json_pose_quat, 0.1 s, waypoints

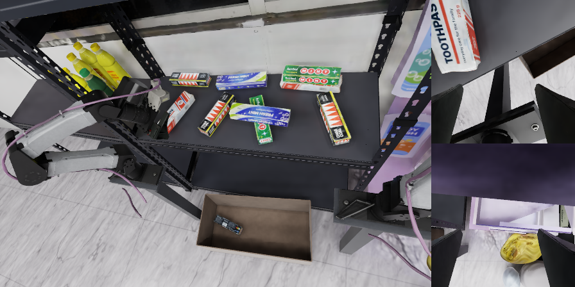R 112 -678 222, 84 0 -54, 2 -100 3, 87. L 146 305 90, 39 -19 -90, -50 -87 -3, 83. Camera -224 -226 732, 42 38 -82, 25 -92 -30
{"right": {"position": [0.112, -0.678, 0.222], "rotation": [0.006, 0.878, 0.016, 0.479], "gripper": 0.087}, "left": {"position": [0.146, 0.305, 0.090], "rotation": [0.044, 0.942, -0.254, 0.216], "gripper": 0.083}}

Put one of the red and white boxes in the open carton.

{"right": {"position": [0.112, -0.678, 0.223]}, "left": {"position": [0.149, 0.314, 0.093], "rotation": [0.061, 0.934, -0.261, 0.237], "gripper": 0.084}}
